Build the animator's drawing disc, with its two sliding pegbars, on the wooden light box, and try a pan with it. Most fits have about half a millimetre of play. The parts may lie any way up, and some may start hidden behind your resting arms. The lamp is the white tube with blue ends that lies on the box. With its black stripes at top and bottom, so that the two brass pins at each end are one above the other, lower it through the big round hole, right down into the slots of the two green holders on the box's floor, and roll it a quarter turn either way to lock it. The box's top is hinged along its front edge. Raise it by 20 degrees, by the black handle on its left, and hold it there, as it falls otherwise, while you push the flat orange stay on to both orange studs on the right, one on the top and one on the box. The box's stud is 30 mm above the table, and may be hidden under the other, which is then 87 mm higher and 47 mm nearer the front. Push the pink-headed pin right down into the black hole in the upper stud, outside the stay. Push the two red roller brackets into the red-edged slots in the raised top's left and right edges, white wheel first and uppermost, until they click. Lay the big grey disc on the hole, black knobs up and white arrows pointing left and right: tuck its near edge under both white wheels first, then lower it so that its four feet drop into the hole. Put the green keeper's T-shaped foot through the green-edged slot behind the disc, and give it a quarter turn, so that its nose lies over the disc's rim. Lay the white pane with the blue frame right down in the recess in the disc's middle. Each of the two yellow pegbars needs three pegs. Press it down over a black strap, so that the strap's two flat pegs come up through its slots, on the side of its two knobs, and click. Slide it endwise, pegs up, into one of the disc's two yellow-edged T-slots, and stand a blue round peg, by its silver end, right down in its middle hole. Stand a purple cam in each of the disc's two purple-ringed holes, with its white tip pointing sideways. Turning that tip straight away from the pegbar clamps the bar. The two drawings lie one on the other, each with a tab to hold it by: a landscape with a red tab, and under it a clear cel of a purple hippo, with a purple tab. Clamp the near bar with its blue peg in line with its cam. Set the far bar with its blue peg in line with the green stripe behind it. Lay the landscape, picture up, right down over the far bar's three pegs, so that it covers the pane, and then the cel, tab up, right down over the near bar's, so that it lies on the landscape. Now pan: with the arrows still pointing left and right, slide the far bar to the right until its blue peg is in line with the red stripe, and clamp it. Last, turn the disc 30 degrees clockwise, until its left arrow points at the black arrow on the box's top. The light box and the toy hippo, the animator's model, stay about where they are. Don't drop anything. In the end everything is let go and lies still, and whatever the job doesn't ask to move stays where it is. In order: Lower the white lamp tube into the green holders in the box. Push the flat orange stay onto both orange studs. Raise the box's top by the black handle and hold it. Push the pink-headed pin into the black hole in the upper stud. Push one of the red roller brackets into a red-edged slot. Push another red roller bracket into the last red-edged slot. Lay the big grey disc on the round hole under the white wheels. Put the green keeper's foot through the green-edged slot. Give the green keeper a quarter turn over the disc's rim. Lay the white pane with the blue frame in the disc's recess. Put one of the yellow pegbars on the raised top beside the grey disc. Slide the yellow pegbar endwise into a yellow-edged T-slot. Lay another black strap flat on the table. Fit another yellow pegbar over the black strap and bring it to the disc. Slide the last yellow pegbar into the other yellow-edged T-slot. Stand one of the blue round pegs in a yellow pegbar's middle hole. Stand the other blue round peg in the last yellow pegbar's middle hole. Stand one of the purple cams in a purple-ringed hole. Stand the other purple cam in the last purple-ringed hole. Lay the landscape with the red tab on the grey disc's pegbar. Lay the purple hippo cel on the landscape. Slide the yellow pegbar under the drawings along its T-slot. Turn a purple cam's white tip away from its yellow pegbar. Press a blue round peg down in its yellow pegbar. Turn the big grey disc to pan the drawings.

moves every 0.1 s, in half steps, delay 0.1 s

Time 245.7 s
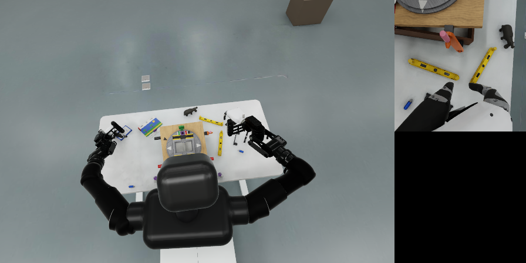C562 R539746392458590510480480596024e606702305 L380789400546581536435504576074e390714304

L500504500
L500504500
hold
hold
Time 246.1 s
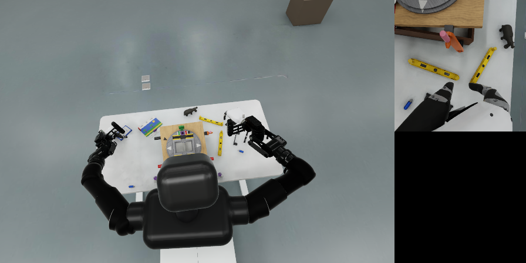C562 R539746392458590510480480596024e606702305 L380790400546581536435504576074e390715304

hold
hold
L500500500500500500460
L500500500500500500460
L500502498498500500460
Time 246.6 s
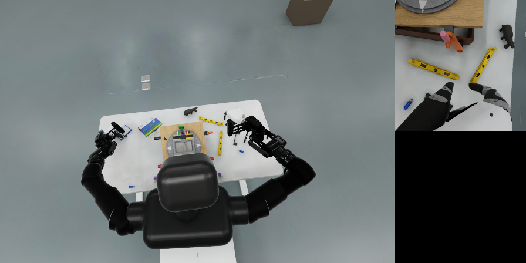C562 R539746392458590510480480596024e606702305 L380790400546581536435503576061e390715304

L500502500500500500460
L500502500500500500460
L500486500
L500470498
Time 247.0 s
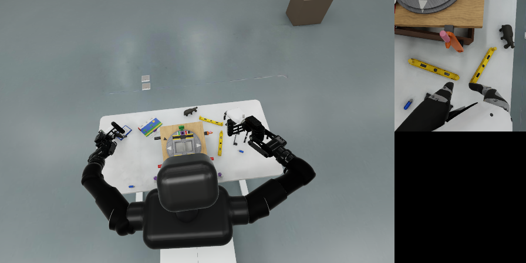C562 R539746392458590510480480596024e606702305 L380790400546581536435504576061e390714304

L498458502
L496458501
L498474502
L498488502
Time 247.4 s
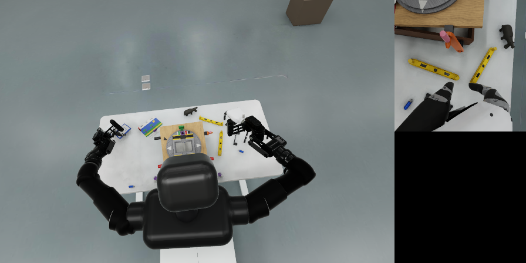C562 R539746392458590510480480596024e606702305 L381783400546581536435504576061e388710302

L498496502
L498496502
L498496502
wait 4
R530500502502502496500 L513474496500504500490
R560502506505502493500 L526450489502506500490
R558500507505504495500 L519456492
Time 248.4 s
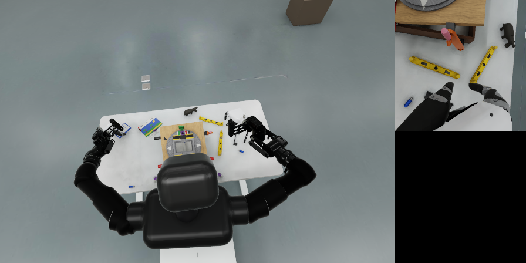C562 R541746392460591510479480596024e607702304 L382780399547581535436504577061e387708301

R558500507505504495500 L528466487502506502490
R565500508505502495500 L543464481502512502490
R579502510505504493500 L553458481504514501490
R556500507505504495500 L528472487502506500490
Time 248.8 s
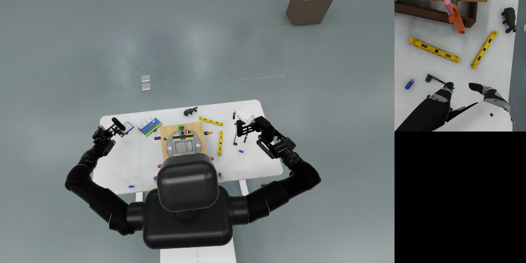C562 R553747394463592514479478595024e609700299 L390772396548581533441502581061e383702297

R554500507504504497500 L534474486502508500490
R565500508505502495500 L547470480504512502490
R581502511505506493500 L557466477504514502490
R554500507504504497500 L536478485502508500490
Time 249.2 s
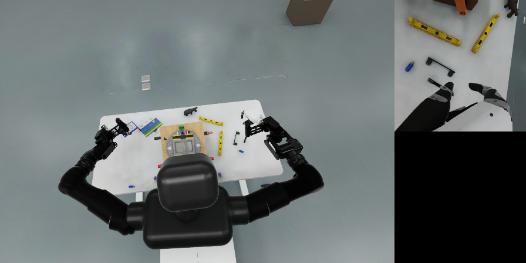C562 R565747395467593517479475595024e611698296 L399766392549581531447499585061e381698293

R552500505502502496500 L536478485502510500490
R563500508505502493500 L549474480504512501490
R579500510507506493500 L559470477504514501490
R552500505504504497500 L538480485502508500490
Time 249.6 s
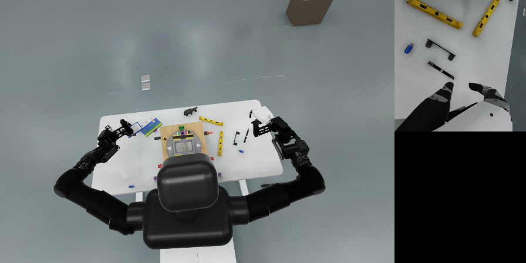C562 R577748397471593520480473594024e611698294 L408761389551581529454497589061e380695290

R536500503 L540480485502510502490
R530498504502500496500 L553478479504514502490
R536500505 L566472474504516501490
R522498503 L538484485502508500490
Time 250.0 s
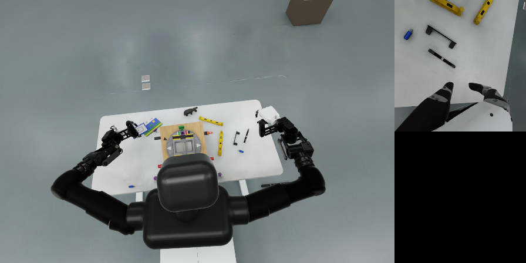C562 R585748397473594522480472594024e612697293 L418757384552581526462495592061e380693289

R520498505502502498500 L540484485504510501490
R520498505 L553482479504512502490
R524500503502502496500 L566478474504516502490
R514500502 L540486485502510500490
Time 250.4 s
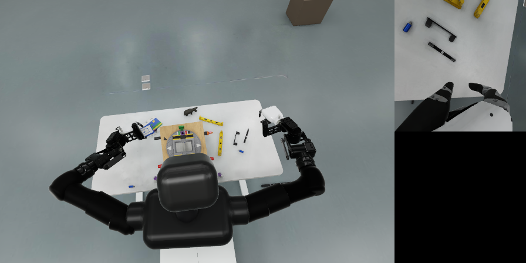C562 R589748398475594523480472594024e612698293 L428753380553581523470493595061e380692288

R510500501 L542490483502510500490
R514498502 L557488477504514502490
R514498502 L572484473504518501490
R508498503 L544490484502510500490
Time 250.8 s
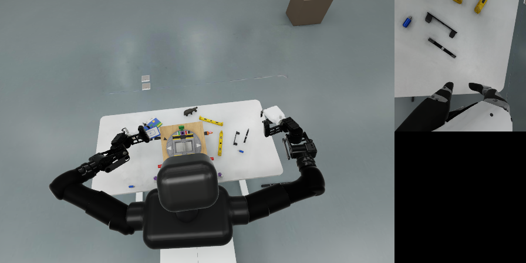C562 R592748398476594524481471594024e612698293 L438750376554581520478490597061e380691289

R504498502 L544494484502510500490
R504498502 L559492477504514502490
R504498502 L572490471504518502490
L547494482502512500490
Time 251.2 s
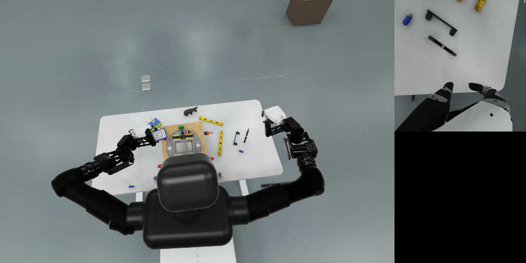C562 R593748398476594524481472594024e612698294 L449749372555582517487488598061e382690291

L545498482502512500490
L559498477504514502490e521482525
L572498471504518502490e528478534
L547498482502512502490
